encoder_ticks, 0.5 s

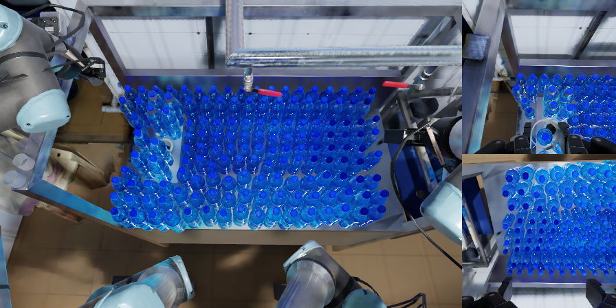R joints 44 -127 110 -95 -71 -41, 370 -379 518, 48 -3 -88, 3 100 -2, 88. L joints -65 -81 -97 -68 80 -159, 552 370 497, 44 1 -90, 3 -100 0, 35. Camera 82 2 1064, 41 1 -91, 1 -100 -1
2547,603,3297,970,1239,1582,88,1310,1125,946,1277,2957,244,35

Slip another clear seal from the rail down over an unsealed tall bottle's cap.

2547,603,3297,970,1239,1582,88,1141,985,804,1581,3056,35,0
